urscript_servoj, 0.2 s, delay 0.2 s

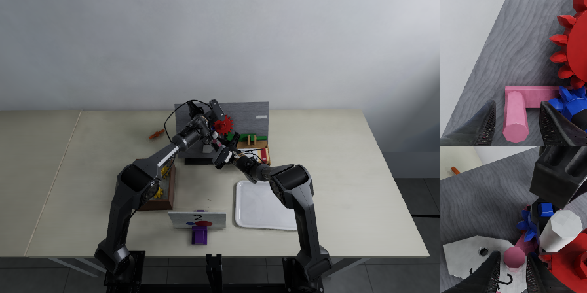R joints 36 127 -62 -19 -49 -31, 467 9 125, 73 66 -18, 59 -46 66, 25. L joints -37 123 -106 41 44 4, 526 68 201, 76 5 -65, -55 -50 -67, 41. Camera -168 -41 1030, 56 3 -83, 4 -100 -1
servoj([0.6238, 2.2105, -1.0896, -0.3325, -0.8605, -0.5480]) # right
rq_move(189) # right
servoj([-0.6409, 2.1479, -1.8488, 0.7091, 0.7635, 0.0625]) # left
rq_move(149) # left

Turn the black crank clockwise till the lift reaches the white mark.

servoj([0.5678, 2.0627, -0.8928, -0.2965, -0.8741, -0.5784]) # right
rq_move(191) # right
servoj([-0.6404, 2.1479, -1.8488, 0.7091, 0.7597, 0.0625]) # left
rq_move(148) # left
